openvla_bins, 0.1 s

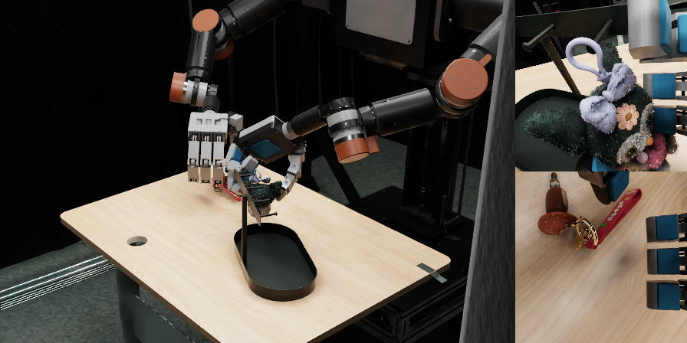R -92 10 2014, 3 92 40, 55 -35 76, 33, tips -101 -65 136, -99 -111 136, -73 -127 132, -45 -140 127. L 12 54 1786, -15 87 -47, -96 -2 28, 19, tips -101 58 140, -100 116 136, -72 130 133, -23 100 73. Camera 917, 0 -91 -42

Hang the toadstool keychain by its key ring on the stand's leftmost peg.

128 129 128 130 126 130 64 128 128 128 128 127 128 128 128 128 128 128 128 128 128 128 128 128 128 19 128 128 128 128 128 128 128 128 128 128 128 128
